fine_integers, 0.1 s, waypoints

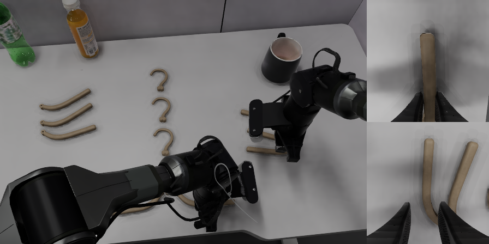R 299 -255 68, 0 0 -100, 99 -15 0, 26. L 188 -80 15, -1 1 -100, -100 3 1, 12. Camera 6 -18 714, 49 -4 -87, -7 -100 0
29854,-25522,6833,-23811,-20457,11,2610,18789,-8030,1527,21908,-22474,-249,1178

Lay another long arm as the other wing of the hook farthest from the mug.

29918,-25602,5927,-23857,-20462,143,2622,18787,-8157,1628,21900,-22431,-142,2638
